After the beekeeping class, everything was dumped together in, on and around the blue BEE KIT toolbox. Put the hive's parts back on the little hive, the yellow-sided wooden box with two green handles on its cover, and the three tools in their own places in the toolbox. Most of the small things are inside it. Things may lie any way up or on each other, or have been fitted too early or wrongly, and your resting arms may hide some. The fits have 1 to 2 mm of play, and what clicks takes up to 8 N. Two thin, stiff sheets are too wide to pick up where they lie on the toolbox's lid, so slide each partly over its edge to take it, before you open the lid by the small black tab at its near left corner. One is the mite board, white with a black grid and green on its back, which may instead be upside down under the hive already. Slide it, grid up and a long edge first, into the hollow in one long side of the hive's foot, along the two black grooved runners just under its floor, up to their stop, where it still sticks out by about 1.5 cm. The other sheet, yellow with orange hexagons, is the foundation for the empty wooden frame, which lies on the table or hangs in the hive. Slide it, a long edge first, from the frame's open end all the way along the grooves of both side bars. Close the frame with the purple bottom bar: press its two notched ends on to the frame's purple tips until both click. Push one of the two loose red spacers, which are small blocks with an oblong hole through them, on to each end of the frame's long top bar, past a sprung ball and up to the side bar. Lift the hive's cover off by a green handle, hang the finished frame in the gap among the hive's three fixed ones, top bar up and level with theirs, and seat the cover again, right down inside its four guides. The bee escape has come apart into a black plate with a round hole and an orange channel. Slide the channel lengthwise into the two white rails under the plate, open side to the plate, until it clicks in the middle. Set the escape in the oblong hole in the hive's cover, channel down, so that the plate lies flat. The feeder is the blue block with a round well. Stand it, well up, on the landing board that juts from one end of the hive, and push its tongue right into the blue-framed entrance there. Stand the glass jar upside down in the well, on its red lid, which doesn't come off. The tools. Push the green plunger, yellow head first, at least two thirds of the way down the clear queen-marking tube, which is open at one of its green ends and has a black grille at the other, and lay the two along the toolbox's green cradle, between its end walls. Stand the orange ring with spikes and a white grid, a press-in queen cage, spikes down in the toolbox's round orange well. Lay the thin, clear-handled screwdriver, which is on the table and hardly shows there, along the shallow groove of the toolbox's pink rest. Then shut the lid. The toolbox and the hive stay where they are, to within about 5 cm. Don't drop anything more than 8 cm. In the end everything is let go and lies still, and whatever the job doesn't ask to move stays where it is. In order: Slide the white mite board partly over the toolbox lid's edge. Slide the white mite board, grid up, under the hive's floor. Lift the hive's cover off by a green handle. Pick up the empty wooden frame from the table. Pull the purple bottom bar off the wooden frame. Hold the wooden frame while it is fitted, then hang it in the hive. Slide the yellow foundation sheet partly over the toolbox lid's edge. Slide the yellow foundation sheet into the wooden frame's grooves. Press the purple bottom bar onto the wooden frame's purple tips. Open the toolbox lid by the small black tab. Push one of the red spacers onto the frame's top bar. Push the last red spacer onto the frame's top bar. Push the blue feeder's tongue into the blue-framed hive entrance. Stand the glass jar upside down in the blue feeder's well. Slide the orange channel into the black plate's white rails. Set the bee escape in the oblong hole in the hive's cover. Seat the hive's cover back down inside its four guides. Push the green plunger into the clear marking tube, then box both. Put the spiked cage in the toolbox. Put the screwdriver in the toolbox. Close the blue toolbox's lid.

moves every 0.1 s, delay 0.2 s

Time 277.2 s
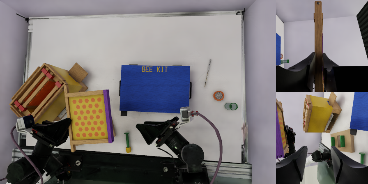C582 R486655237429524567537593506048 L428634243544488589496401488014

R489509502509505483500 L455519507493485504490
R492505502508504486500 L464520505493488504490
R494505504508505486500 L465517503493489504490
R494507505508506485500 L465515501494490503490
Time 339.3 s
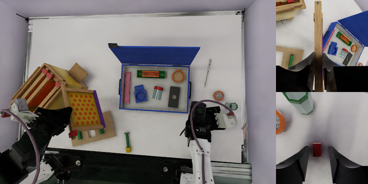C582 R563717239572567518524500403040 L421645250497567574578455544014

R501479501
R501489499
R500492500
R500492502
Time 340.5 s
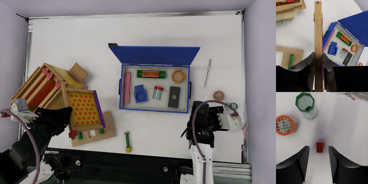C582 R563709240573566519524502403040 L421645250497567574578455544014

R501499500501496499500
R501498500501492499500
R500496500502485498500
R499499499501480498500
R497502499501475499500
R496501503501471499500
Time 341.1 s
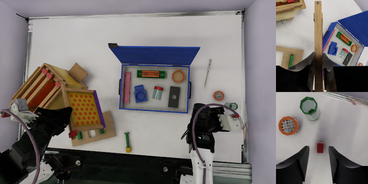C582 R564706240573564525530504405040 L421645250497567574578455544014

R495500505502468498500
R493499507502466498500
R492499509502465497500
R491498510502464497500
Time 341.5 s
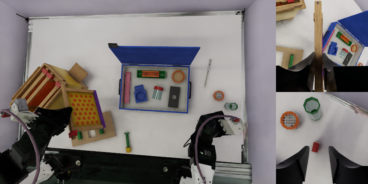C582 R565704237567562542550505413040 L421645250497567574578455544014

R490499510503463497500
R489500509503462497500
R488502510504461497500
R486504511504460497500
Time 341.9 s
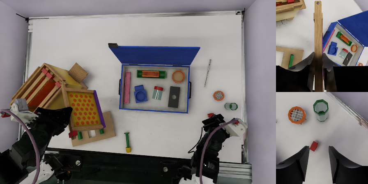C582 R565702237557560557568504427040 L421645250497567574578455544014

R485507511505460496500
R483509510505459496500
R483508510507459496500
R483507511507459496500
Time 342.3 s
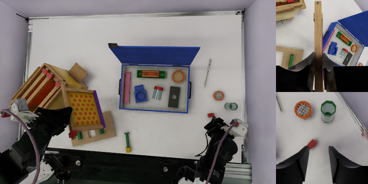C582 R566703236541558570585504447040 L421645250497567574578455544014

R482509510508459496500
R481510509508458496500
R481507508509459496500
R482505508509460497500
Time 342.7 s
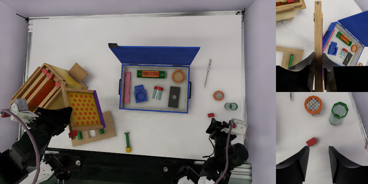C582 R565706236518556581597503477040 L421645250497567574578455544014

R483502509510464497500
R484500510510467497500
R484502509510474498500
R484504508508479500500
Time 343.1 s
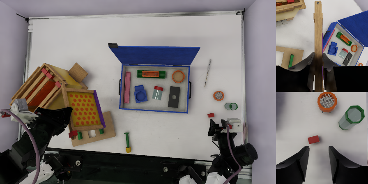C582 R564710236495555584600501505040 L421645250497567574578455544014

R486503507508485501500
R488502507507489502500
R489502508507492502500
R490501508507493502500
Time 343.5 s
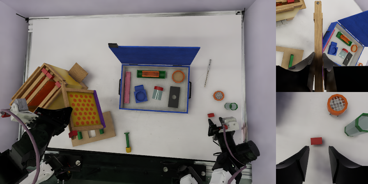C582 R562712237485553583598499519040 L421645250497567574578455544014

R490503508506493503500
R489505506505494504500
R488505504505494504500
R487503504505494504500
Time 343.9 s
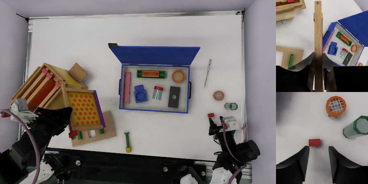C582 R563712238484552584598497520040 L421645250497567574578455544014

R486502503505494504500
R486503502505494505500
R485503502504494505500
R485503502504494505500
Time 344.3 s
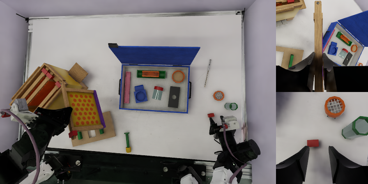C582 R564713239485552584598496520040 L421645250497567574578455544014

R486503501504494505500
R489500502503495503500
R493498503503496502500
R497497502
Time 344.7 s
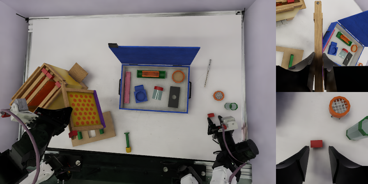C582 R562714239481550585597499523040 L421645250497567574578455544014

R499498501
hold
hold
hold
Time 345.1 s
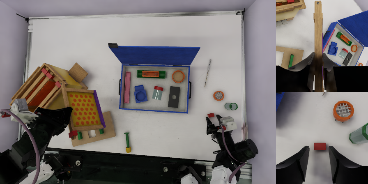C582 R560713239478547585597500526040 L421645250497567574578455544014

hold
R500503500
R500506501
R500509502
R499511502
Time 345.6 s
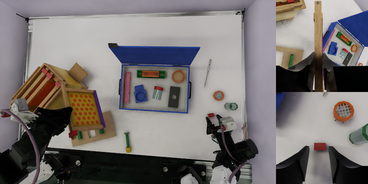C582 R560713239477547585597499526040 L421645250497567574578455544014

R500510502
R501509503
R503509503
R503510503499503500500
